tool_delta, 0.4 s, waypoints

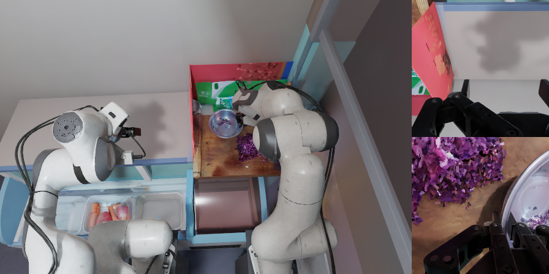R 171 1088 709, -29 95 4, -95 -30 13, 13. L -313 731 448, 0 88 48, -100 2 -3, 87. Camera 1136, -2 86 51, 100 2 0

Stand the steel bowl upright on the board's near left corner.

R536510463500500501487
